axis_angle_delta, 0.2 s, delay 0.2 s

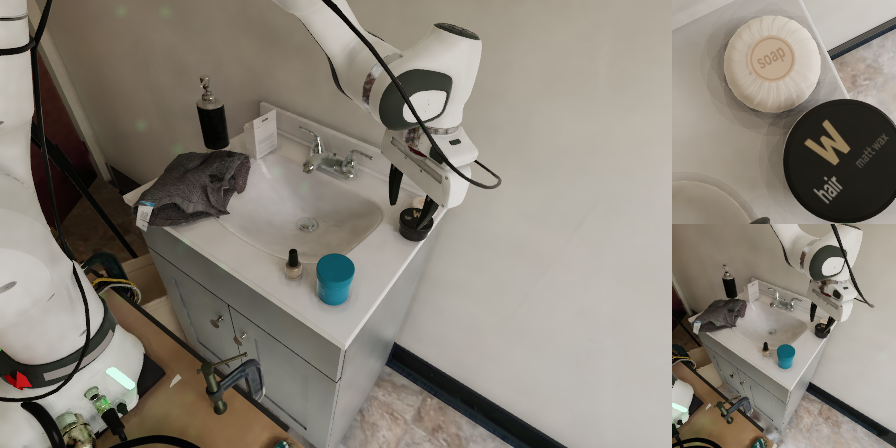R 529 -270 72, 0 0 -100, -46 -89 0, 79. Camera -31 -419 548, 63 35 -69, 54 -84 7

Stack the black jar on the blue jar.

position: 1.0 -0.8 -3.9; rotation: -0.43 -0.52 -0.74 0.1; gripper: 8.0
